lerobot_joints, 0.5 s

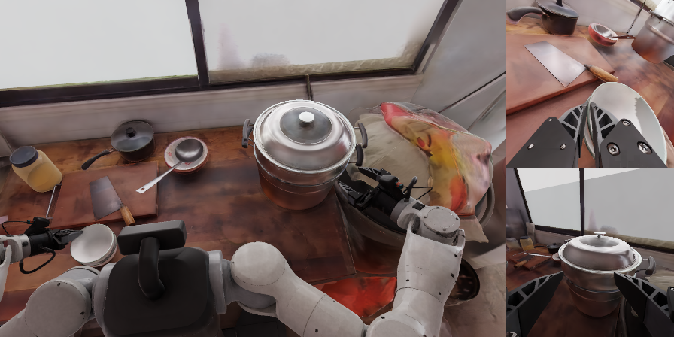R joints -18 46 7 -96 89 -4 66, 257 -508 355, 85 47 -26, 49 -87 2, 80. L joints 144 -32 -139 -102 -46 34 -60, 306 384 104, 49 -59 -64, -53 -78 32, 4. Camera -202 -165 1073, 59 -7 -80, -12 -99 0
{"right_j1.pos": -17.8, "right_j2.pos": 46.4, "right_j3.pos": 7.2, "right_j4.pos": -96.4, "right_j5.pos": 88.7, "right_j6.pos": -3.9, "right_j7.pos": 66.3, "right_grip.pos": 100, "left_j1.pos": 143.7, "left_j2.pos": -32.4, "left_j3.pos": -139.0, "left_j4.pos": -102.5, "left_j5.pos": -45.9, "left_j6.pos": 34.4, "left_j7.pos": -60.0, "left_grip.pos": 5}

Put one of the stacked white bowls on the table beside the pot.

{"right_j1.pos": -17.8, "right_j2.pos": 46.4, "right_j3.pos": 7.2, "right_j4.pos": -96.4, "right_j5.pos": 88.7, "right_j6.pos": -3.9, "right_j7.pos": 66.3, "right_grip.pos": 100, "left_j1.pos": 144.4, "left_j2.pos": -31.6, "left_j3.pos": -147.1, "left_j4.pos": -108.2, "left_j5.pos": -47.3, "left_j6.pos": 42.7, "left_j7.pos": -62.8, "left_grip.pos": 0}
